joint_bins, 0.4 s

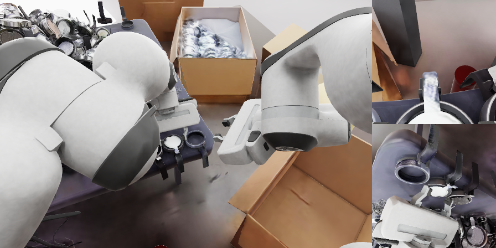R joints -52 -9 69 -153 111 135 84, 421 -116 185, 37 73 -57, -89 46 0, 44. L joints -50 53 36 -93 -50 92 -144, 486 29 42, -63 -21 -75, -28 96 -3, 61. Camera 32 -32 696, 62 2 -78, 2 -100 -1

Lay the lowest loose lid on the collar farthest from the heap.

128 128 128 128 128 128 128 147 121 117 136 127 138 122 132 208
